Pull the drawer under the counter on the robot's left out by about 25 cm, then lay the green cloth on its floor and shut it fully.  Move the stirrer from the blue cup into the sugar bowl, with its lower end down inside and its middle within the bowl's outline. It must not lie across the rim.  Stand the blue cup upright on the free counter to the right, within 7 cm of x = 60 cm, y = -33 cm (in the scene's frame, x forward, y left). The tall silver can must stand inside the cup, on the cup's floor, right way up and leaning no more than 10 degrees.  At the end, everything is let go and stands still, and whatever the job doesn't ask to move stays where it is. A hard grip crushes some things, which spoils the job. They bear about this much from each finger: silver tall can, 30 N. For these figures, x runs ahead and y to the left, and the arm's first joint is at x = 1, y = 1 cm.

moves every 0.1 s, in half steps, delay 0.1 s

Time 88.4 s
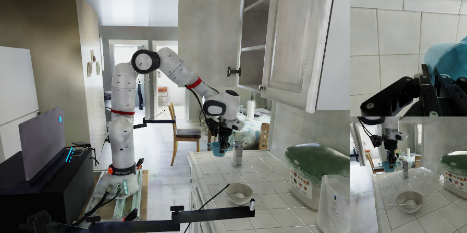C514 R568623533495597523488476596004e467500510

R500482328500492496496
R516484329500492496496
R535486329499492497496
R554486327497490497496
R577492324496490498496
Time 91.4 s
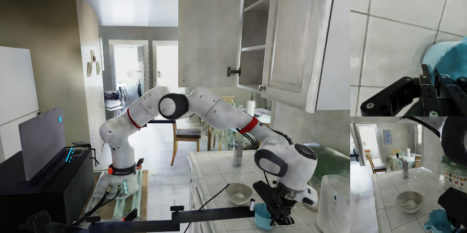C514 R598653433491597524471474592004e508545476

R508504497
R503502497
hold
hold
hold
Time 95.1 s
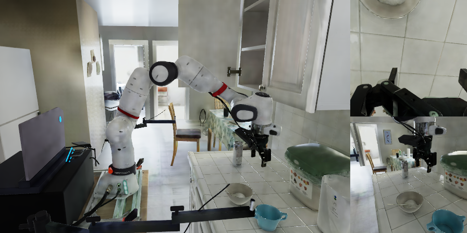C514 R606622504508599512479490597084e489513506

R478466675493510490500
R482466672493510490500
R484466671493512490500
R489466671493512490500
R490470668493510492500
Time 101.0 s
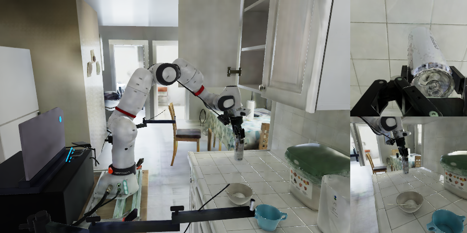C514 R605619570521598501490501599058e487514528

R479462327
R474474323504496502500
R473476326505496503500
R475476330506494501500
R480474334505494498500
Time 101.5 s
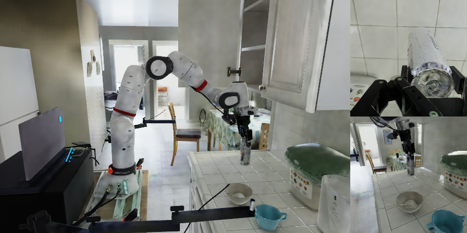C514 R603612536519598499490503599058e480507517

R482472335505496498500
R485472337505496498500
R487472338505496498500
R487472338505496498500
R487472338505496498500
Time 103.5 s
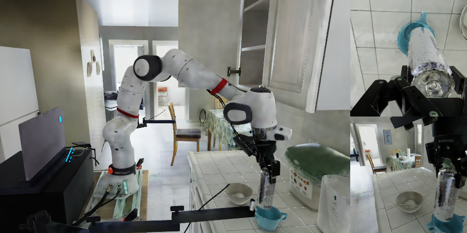C514 R594611443519598502489500599058e481508494

R523504493
R519504493
R511504494
R504500495
hold
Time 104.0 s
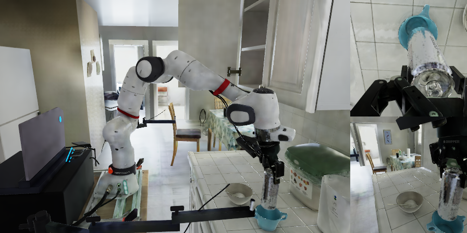C514 R597611442520598502487500599058e483509494

hold
hold
R497498503
R497498503
R497498503
R497498503
R497498503
R497498503
R497498503
R497498503
R497498503
R497498503
R497500503
R497500503
R497500503
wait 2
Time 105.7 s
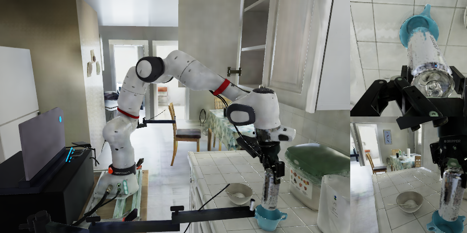C514 R597611442520598502488500599058e483509494

hold
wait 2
R501518498
R502534496
R502546496
R504552495
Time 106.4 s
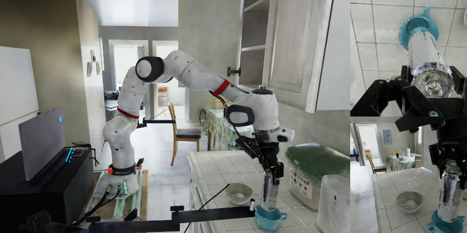C514 R596613442520598502488501599058e483509494

R509556495
R511556496
R511556494
R513556495
R511554494
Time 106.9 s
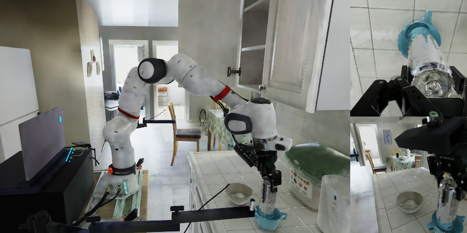C514 R596621442520598501488501599058e486511494

R511554494
R511552494
R512548492
R512536492
R510526492
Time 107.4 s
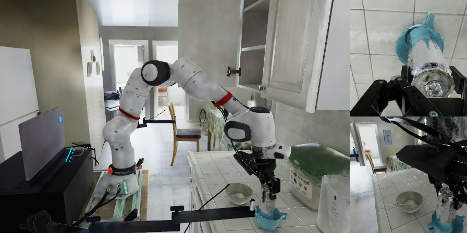C514 R596628442520598501488501599058e489513493

R510516492
R510512492
R510510492
R510510492
R510510492
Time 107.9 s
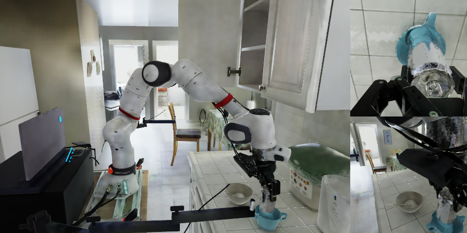C514 R596630442520598501488501599058e489514493

R510508493
R511504496
R510502498
R506500501
hold
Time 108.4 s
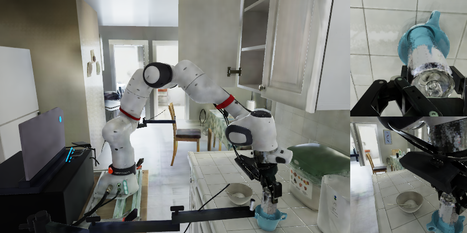C514 R597631441520598502488501599058e491515492

hold
R496498500
R495498502
R495498502
R495498502
R495498502
R495498502
R495498502
R495498502
R495498502
R495498502
R495498502
R495498502
R495498502502502501526
R495498502502502501526
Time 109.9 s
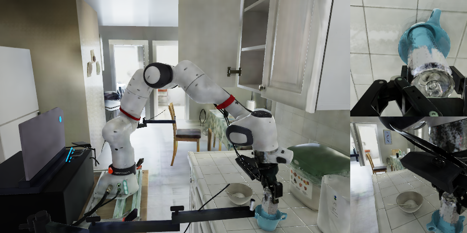C514 R598631441521598502487501599059e491516492

R495498502502502501523
R496498500500502500514
R497498501500500500505
hold
hold
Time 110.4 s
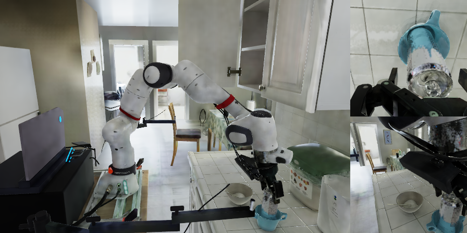C514 R597631441520598502488500599084e490515492

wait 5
R502480501
R502460501
R499422502
R495390502
R486380507
R475380515
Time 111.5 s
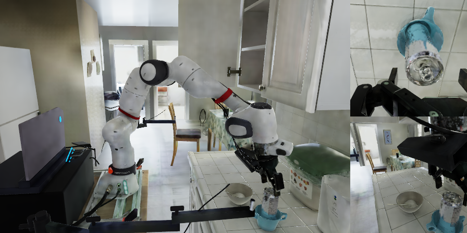C514 R597621442521598503487499599084e486512493

R475410517
R475438515
R481472509
R486494502
R490504498
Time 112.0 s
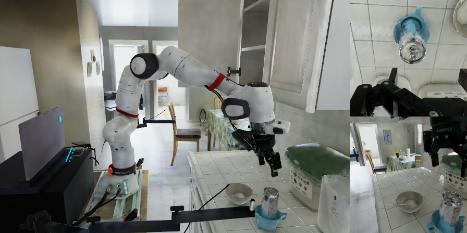C514 R594605445522597504487499599084e478506495

R495506496
R498504495
R499502493
R500502496
R502502496
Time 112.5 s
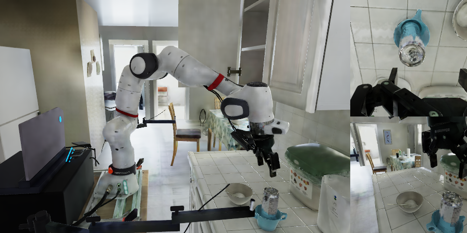C514 R593606445521598503487500599084e477506495

hold
hold
hold
hold
hold
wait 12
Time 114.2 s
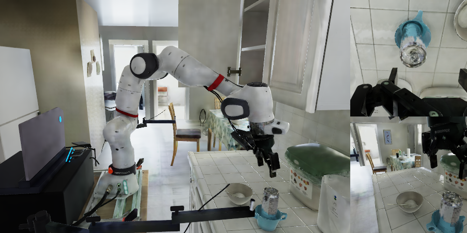C514 R593606445520598502488500599084e478506496

hold
hold
hold
hold
hold
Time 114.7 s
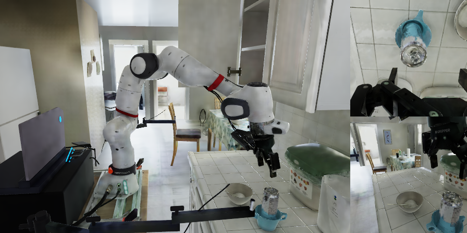C514 R593606444520598502488501599084e478506496

hold
hold
hold
hold
hold
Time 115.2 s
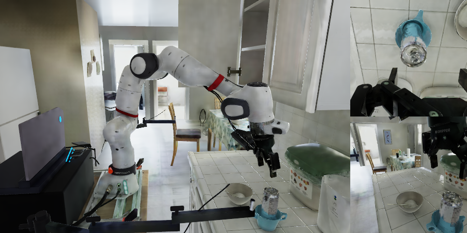C514 R593606444520598502488501599084e478506496

done
